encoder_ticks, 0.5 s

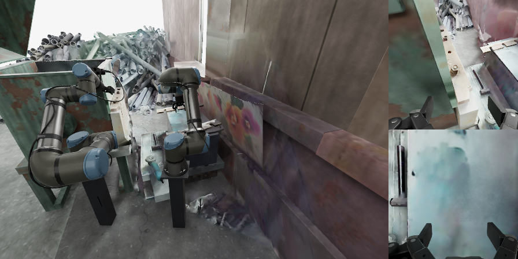R joints -75 -126 -79 -62 87 -7, 733 -236 80, 8 -5 -100, 36 -93 7, 88. L joints -69 -18 -134 -66 83 13, 259 198 406, 80 15 -59, 11 -99 -10, 87. Camera -829 -426 742, 88 3 -48, 4 -100 0
1196,611,1150,1340,3039,1974,88,1259,1842,528,1301,2993,2198,87

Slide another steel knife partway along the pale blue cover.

1199,813,854,1408,3033,1928,88,1259,1842,528,1301,2993,2198,87
